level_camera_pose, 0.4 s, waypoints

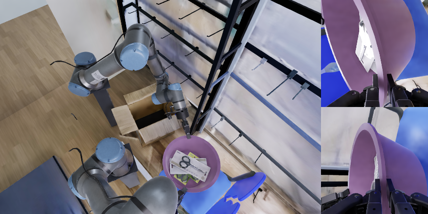R 121 1036 113, 61 40 68, -11 90 -43, 11. L 166 1051 410, 27 52 -81, -1 84 54, 14. Camera 1639, 0 86 50, 100 0 0
R530759278561540568489590457011 L541763353527552419499584554014

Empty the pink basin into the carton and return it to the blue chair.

R528757283559539570490590458000 L537760358529552420498584554000
